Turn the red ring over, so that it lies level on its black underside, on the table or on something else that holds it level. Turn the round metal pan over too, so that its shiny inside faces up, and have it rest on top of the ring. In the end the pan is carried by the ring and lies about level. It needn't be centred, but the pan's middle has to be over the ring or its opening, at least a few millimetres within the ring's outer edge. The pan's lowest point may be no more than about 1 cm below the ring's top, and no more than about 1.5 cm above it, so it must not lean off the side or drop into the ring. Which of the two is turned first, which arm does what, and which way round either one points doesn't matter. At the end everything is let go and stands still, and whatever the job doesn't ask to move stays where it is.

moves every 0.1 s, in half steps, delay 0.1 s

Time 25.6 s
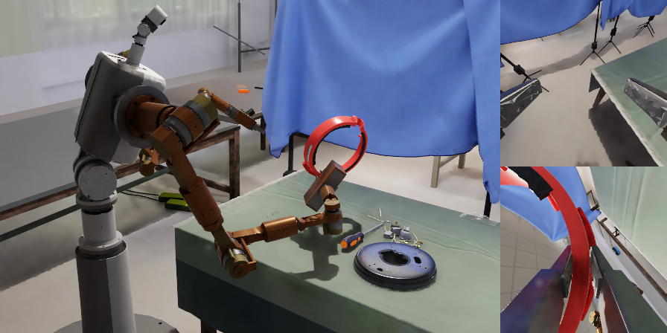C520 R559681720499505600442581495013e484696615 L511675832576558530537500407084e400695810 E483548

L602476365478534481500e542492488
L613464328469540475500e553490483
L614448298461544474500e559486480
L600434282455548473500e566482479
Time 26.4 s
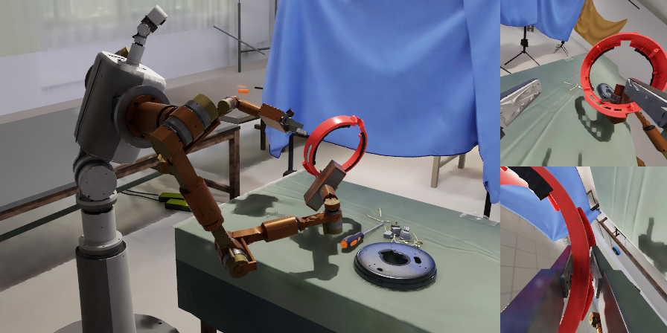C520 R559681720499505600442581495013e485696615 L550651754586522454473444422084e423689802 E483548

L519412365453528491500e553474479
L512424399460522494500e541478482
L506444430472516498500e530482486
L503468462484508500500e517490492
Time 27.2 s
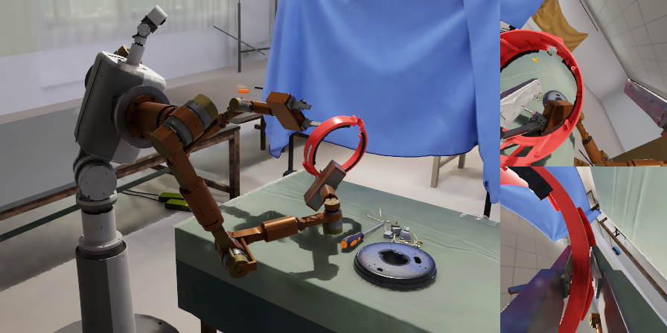C520 R559681720499505600442581495013e485696616 L554631723574495433454423455084e435683797 E483548

hold
R497498506 L505502495500500500472
R494496511 L508502489500500500472
R494496511 L507500491500500500491
R495498509 L505500491
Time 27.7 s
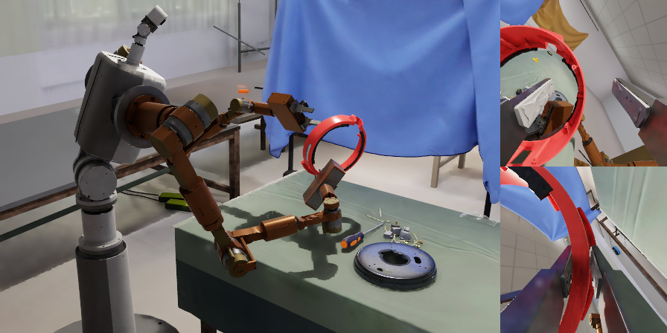C520 R559681721498505600442581495013e484695616 L555631722574495433455423455058e436683797 E483548

R495498509 L505502491
R495496509 L505502491
R497496508 L505500493
R497498508 L503500492e507494509
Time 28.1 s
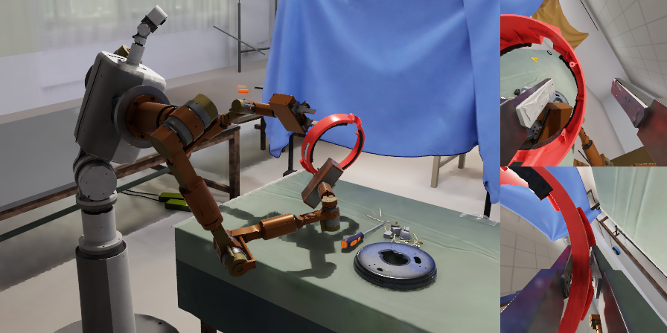C520 R558680723498505600442581495013e484695617 L556632720574495433455423455057e437682795 E483548

R497498508e503502490 L503502492e505494511
R497498506e506502489 L503502494
R497500504 L503500494
R497498506 L503502494
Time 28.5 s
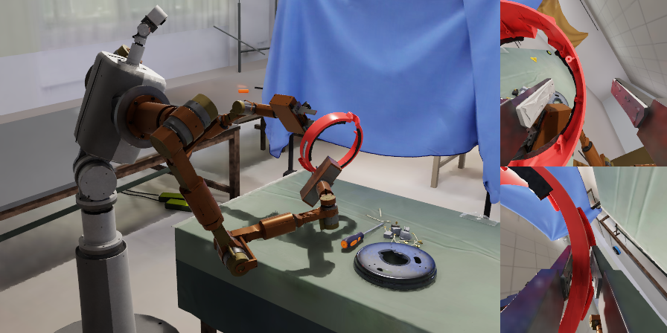C520 R557679725498505600442581495013e484695617 L557632719574495433455423455056e438681796 E483548

R497498506 L503502496
hold
R500498502 L501500496
R499498504 L503500494
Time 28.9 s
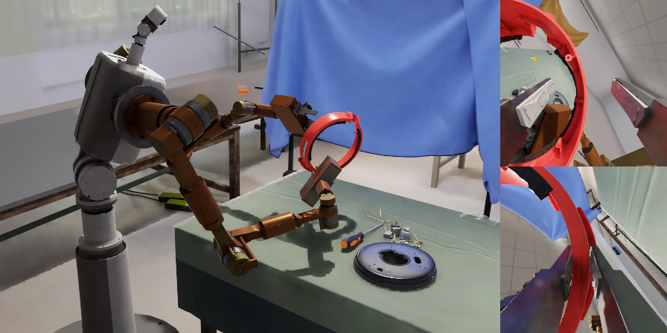C520 R556679725498505600442581495013e484695617 L558632718574495433455423455056e438681796 E483548

R497498504 L503500496e505494509
R497500504e504502488 L501500496e505494511
R497500504e506502489 L503502496
R497500504 L503500496
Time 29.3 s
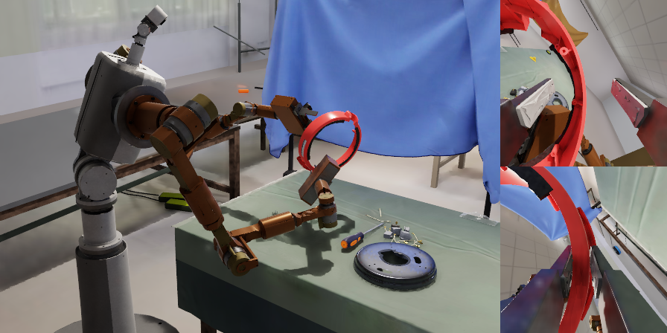C520 R555679727498505600442581495013e484695617 L558632717574495433455423456056e438681796 E483548

R499498504 L501500496
R499498504 L503500496
R499498504 L503502496
hold
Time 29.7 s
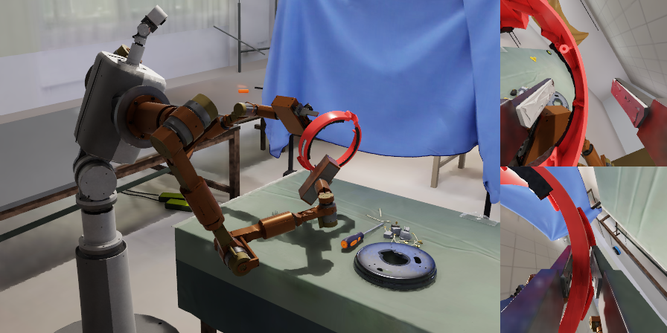C520 R556679727498505600442581495013e484696616 L558633716574495433455423455056e439681796 E483548

L500500498500500500460
L500500498500500500460
L500500500500500500464e503496508
L500500500500500500479e503496508
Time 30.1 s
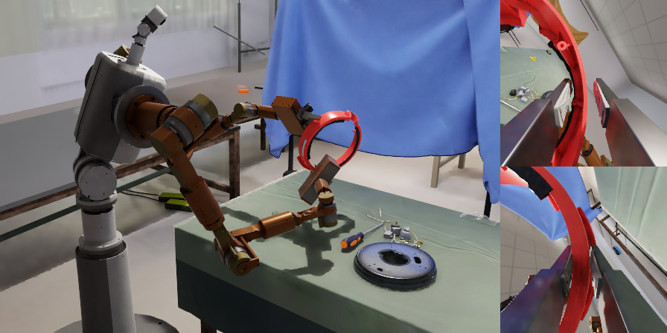C520 R556679727499505600443582495013e484695616 L559633716574495433455422456015e439681796 E483548

L500500500500500500490
L500500500500500500490
L500500500502500498490
hold
hold
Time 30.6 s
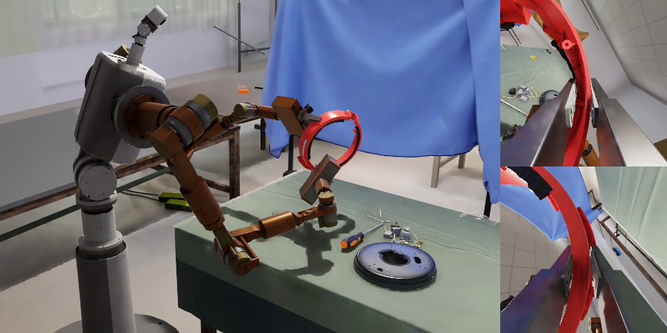C520 R556679727499505600443582495013e485695616 L559633716574495433456422456010e439680796 E483548

hold
hold
R498500500502500500540
R498500500502500500540
R500502500501500496529
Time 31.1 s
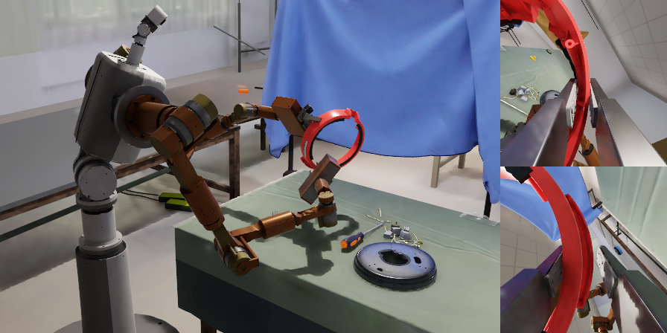C520 R556678727499504600442581496039e484695616 L558633715574496433455423455009e439680796 E483548

R502500500500500498506
hold
hold
hold
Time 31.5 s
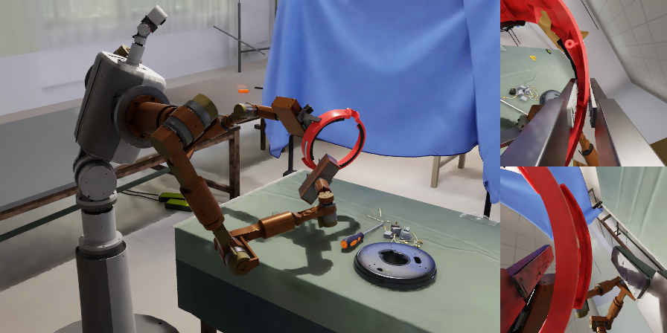C520 R556678728498504600443582496057e484695617 L558633715574496433455423455008e439680796 E483548

hold
R503502494 L497498506
R505502491 L497498510
R506504489 L496498512
R506504489 L494498511
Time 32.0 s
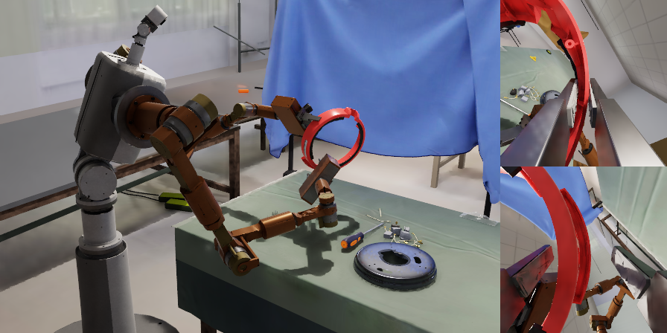C520 R556678727498504600443582496057e485695616 L558633716574495433455423455008e439680797 E483548

R506504489 L494498511
R505502493 L497498508
R503502492 L497498508
R503502492 L495498507
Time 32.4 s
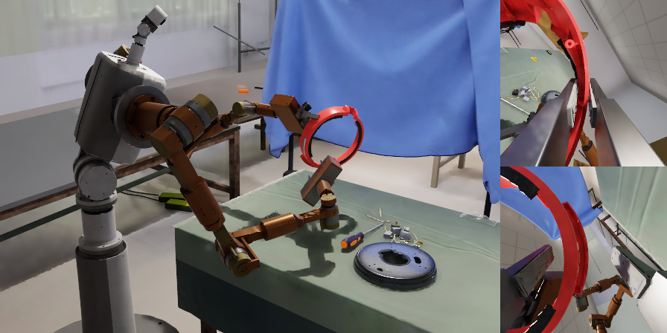C520 R557679725498504600443582496057e485696615 L557632718574495433455423455008e439680799 E483548

R503502492 L497498508
R503502494 L497498506
R503502494 L497498506
R503500494 L497500506
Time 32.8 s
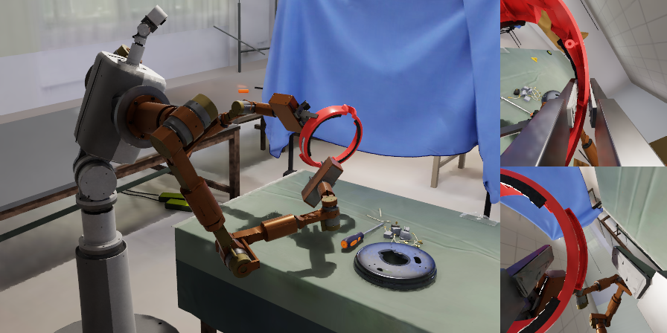C520 R558679723498504600443582496057e485696614 L556631720574495433455423455008e438680800 E483548

R503502496 L497500504
R503502496 L497500504
R501500496 L497498504
R503500496 L499498504
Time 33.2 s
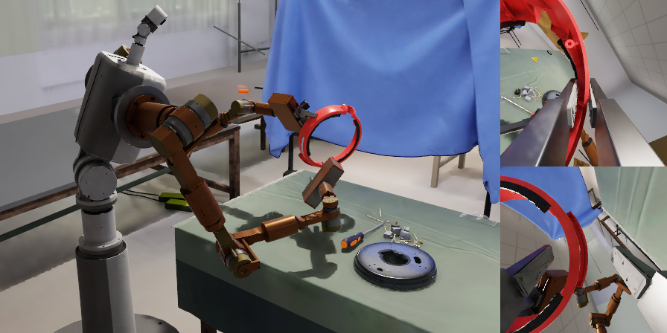C520 R558679723498504600443582496057e486696614 L556631721574495433455423455008e438680801 E483548

R503502496 L497500504
R503502494 L497500504
R503502494 L497500504
R503500496 L497498504
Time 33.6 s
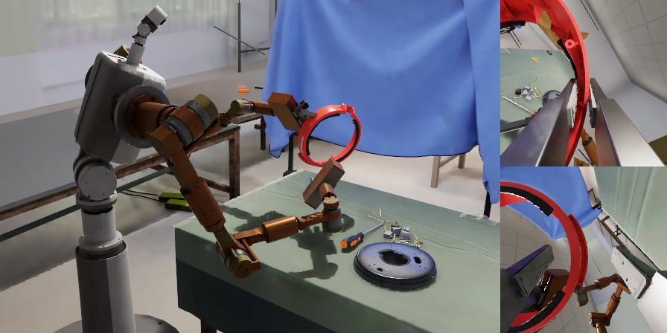C520 R559680722498504600443582496057e486696613 L555631722574495433455423455008e437680802 E483548

R501500496 L499498506
R501502496 L499500506
R503502496 L497500504
hold
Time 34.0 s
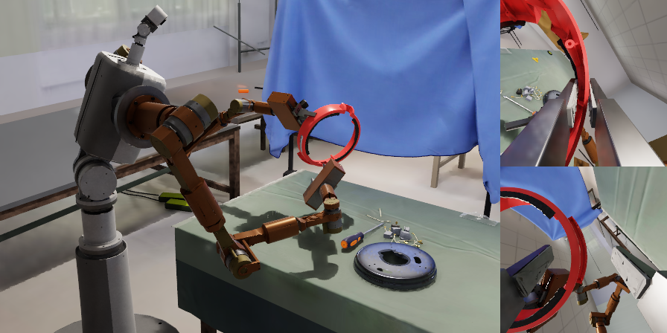C520 R559680721498504600443582496057e486696613 L555631723574495433455423455008e437680803 E483548

hold
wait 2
R500502498496498497500e505500497
R501514492487494490500e520498491
R505528482472492482500e539494479
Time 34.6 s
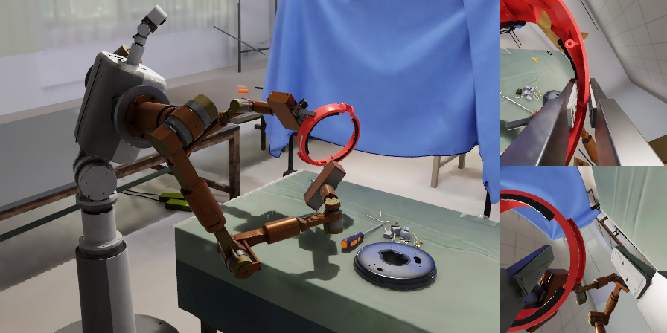C520 R559681720497506600444582493057e488696611 L555631723574495433455423455008e437680803 E483548

R515544468459488476500e557488470
R530558448448488470500e574482464
R550566420438490469500e583476455
R576568390430496468500e590468450
